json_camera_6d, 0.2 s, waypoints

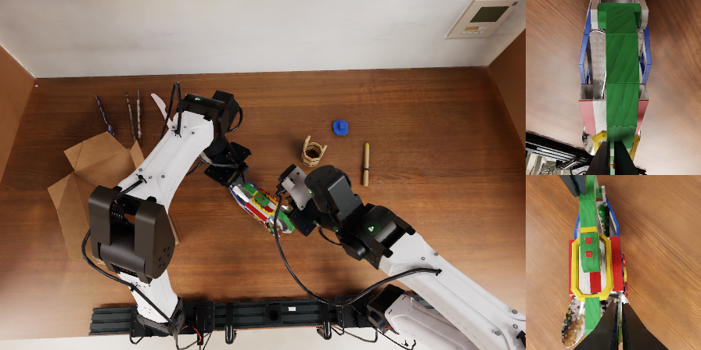R 63 60 653, -46 -11 88, 68 -68 28, 4. L -53 18 704, 34 56 76, 62 -74 27, 4. Camera 793, 0 -36 -93
{"right": {"position": [0.063, 0.060, 0.653], "rotation": [-0.565, -0.728, -0.387, 0.681, -0.677, 0.278], "gripper": 0.004}, "left": {"position": [-0.053, 0.018, 0.704], "rotation": [-0.706, -0.382, 0.597, 0.623, -0.735, 0.267], "gripper": 0.004}}

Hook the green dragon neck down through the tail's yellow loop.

{"right": {"position": [0.087, 0.044, 0.646], "rotation": [-0.528, -0.756, -0.387, 0.723, -0.640, 0.262], "gripper": 0.004}, "left": {"position": [-0.046, 0.030, 0.712], "rotation": [-0.699, -0.368, 0.613, 0.637, -0.711, 0.298], "gripper": 0.004}}
